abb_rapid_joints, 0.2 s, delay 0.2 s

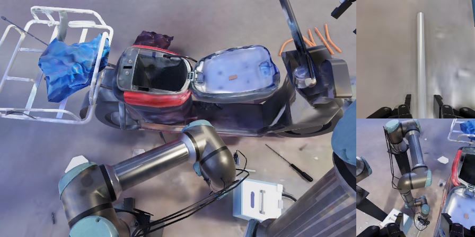R joints 70 -66 46 -38 -72 37, 538 -238 1036, -36 46 -81, 86 50 -10, 62. L joints 39 19 70 -192 -100 -144, 427 -110 20, 1 -27 -96, -100 -3 0, 38. Camera 93 28 1397, 41 16 -90, 17 -98 -9
T_ROB_R: MoveAbsJ [70.1,-65.8,45.6,-38.3,-71.9,36.8], vmax, fine, tool0;
T_ROB_R: g_MoveTo 61.7;
T_ROB_L: MoveAbsJ [39.2,18.8,69.9,-191.6,-99.7,-143.6], vmax, fine, tool0;
T_ROB_L: g_MoveTo 37.9;

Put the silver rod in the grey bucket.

T_ROB_R: g_MoveTo 61.9;
T_ROB_L: MoveAbsJ [46.2,26.6,65.0,-208.8,-114.3,-141.1], vmax, fine, tool0;
T_ROB_L: g_MoveTo 38.1;
